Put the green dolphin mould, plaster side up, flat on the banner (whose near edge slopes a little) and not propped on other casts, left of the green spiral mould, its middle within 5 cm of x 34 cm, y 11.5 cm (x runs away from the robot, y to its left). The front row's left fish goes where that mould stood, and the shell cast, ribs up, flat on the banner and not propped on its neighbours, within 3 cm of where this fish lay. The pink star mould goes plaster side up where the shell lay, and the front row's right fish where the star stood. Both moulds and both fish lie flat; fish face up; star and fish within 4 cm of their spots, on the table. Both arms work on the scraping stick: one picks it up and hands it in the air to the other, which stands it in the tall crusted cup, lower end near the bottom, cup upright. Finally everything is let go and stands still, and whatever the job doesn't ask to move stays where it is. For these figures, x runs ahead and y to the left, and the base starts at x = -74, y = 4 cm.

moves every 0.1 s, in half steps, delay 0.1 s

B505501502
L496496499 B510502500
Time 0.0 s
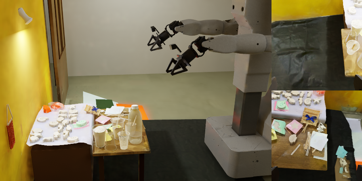C519 R523608772422562496484486598089e673578788 L544609626425562477485518597089e691578660 E500558

L496496499 B514503500
L496498499 B518503500
B519504500
B519504499
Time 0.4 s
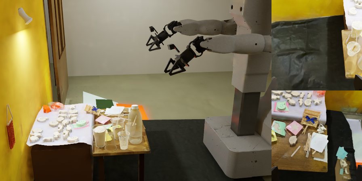C519 R520608771422562496484486598089e670578787 L541609625425562477485518597089e688578659 E500558

B520504499
B520504499
B520505500
B520505500
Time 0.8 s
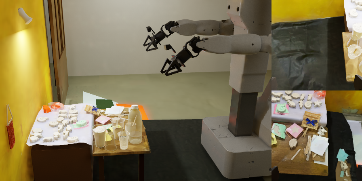C519 R515608770422562496484486598089e665578786 L536609624425562477485518597089e683578657 E500558

B520505500
B519504499
B519504499
B519504499
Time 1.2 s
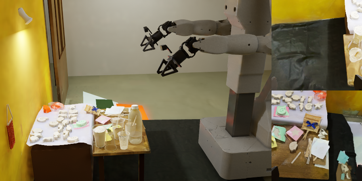C519 R510608768422562496484486598089e660578784 L531609622425562477485518597089e679578656 E500558

B519504500
B520505500
B520505499
B520505499
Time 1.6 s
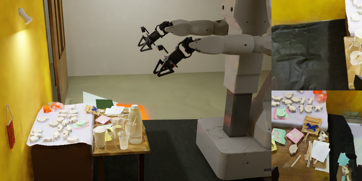C519 R505608767422562496484486598089e656578783 L526609621425562477485518597089e674578654 E500558

B520504499
B520504499
B519504500
B519504500
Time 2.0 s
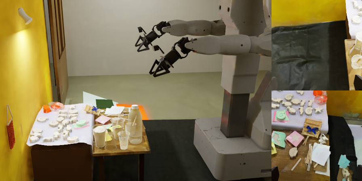C519 R501608765422562496484486598089e651578781 L521609619425562477485518597089e669578653 E500558

B519505499
B520505499
B520505499
B520504499
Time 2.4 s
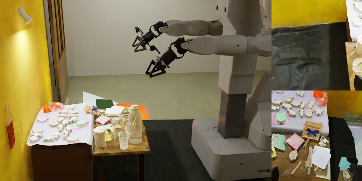C519 R496608764422562496484486598089e646578780 L516609618425562478485518597089e664578651 E500558

B520504499
B520504500
B519504500
B519505499
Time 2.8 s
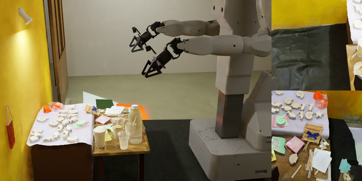C519 R491608762422562496484486598089e642578778 L511609616425562478486518597089e659578649 E500558

B519505499
B519505499
B520504499
B520504499
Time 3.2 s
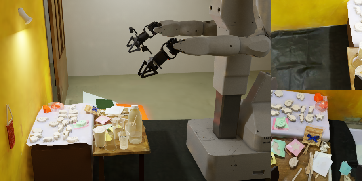C519 R487608761422562497485486598089e637578776 L507609615425562478486518597089e654578648 E500558

B520504499
B520504500
B520504500
B520505499
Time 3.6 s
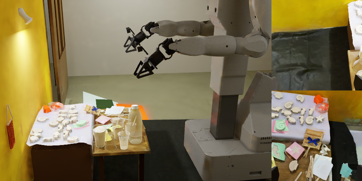C519 R482608760422562497485486598089e632578775 L502609614425562478486518597089e649578646 E500558

B519505499
B519505499
B519504499
B520504500
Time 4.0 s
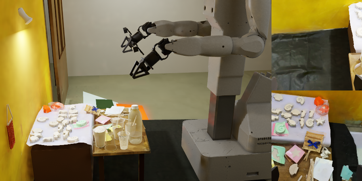C519 R477608758422562497485486598089e627578773 L497609612425562478486518597089e644578645 E500558

B520504499
B520504499
B520505500
B519505500
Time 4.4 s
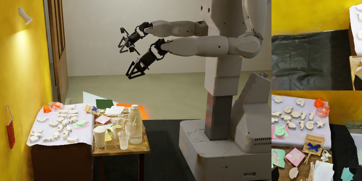C519 R472608757422562497485486598089e623578772 L492609611425562478486518597089e640578643 E500558

B519505499
B519504499
B520504499
B520504499
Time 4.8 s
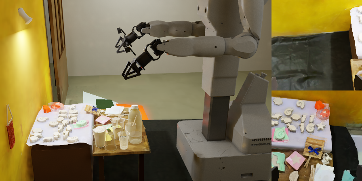C519 R468608756422562497485486598089e618578770 L487609609425562478486518597089e635578641 E500558

B520504499
B520505500
B520505500
B519505499
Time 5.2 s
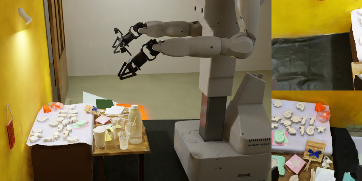C519 R463608754422562497485486598089e613578769 L482609608425562478486518597089e630578640 E500558

B519504499
B519504499
B519504499
B520504499
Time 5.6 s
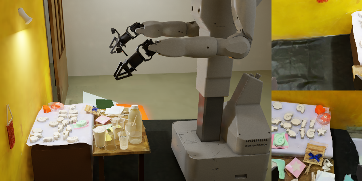C519 R458608753422562497485486598089e609578767 L477609607425562478486518597089e625578638 E500558

B520505500
B520505500
B520505499
B520504499
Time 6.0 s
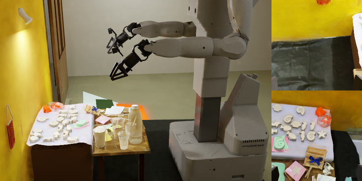C519 R453608751422562497485486598089e604578766 L472609605425562478486518598089e620578637 E500558

B520504499
B519504499
B519504499
B519504499
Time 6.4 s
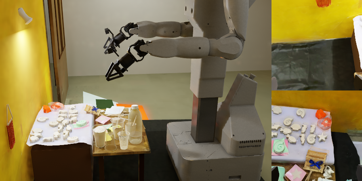C519 R449608750422562497486486598089e599578764 L467609604424562479487518598089e615578635 E500558

B519504499
B520505500
B520505500
B520505499
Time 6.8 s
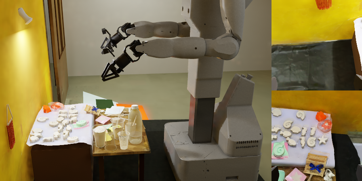C519 R444608749422562497486486598089e594578763 L462609603424562479487518598089e610578634 E500558

B520505499
B520504500
B520504499
B519504499
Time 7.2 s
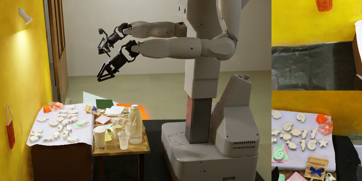C519 R439608747422562497486486598089e590578761 L457609601424562479487518598089e605578632 E500558

B519504499
B519505499
B519505499
B520505500
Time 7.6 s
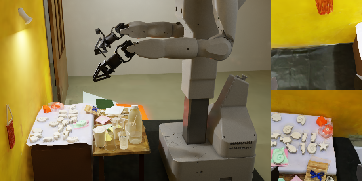C519 R434608746422562498486486598089e585578760 L452609600424562479487518598089e600578631 E500558

B520504500
B520504499
B520504499
B520504499
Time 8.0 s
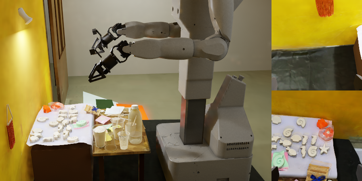C519 R430608745422562498486486598089e580578758 L447609599424562479487518598089e596578629 E500558

B520505499
B519505499
B519505500
B519504499
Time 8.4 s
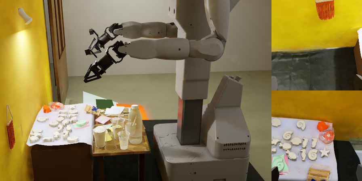C519 R425608744422562498486486598089e575578757 L442609597424562479487518598089e591578628 E500558

B520504499
B520504499
B520504499
B520505499
